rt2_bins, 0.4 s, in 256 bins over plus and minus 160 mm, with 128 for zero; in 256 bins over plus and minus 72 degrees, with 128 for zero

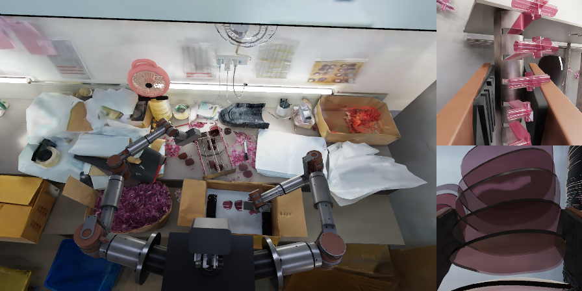R 304 -233 99, 34 -1 -94, -4 -100 0, 60. L 677 138 207, 39 -35 -85, 27 -84 47, 17. Camera -94 -12 1430, 52 0 -86, 4 -100 2

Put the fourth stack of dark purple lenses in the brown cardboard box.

0 130 128 119 128 128 128 54 128 128 128 128 128 128 207
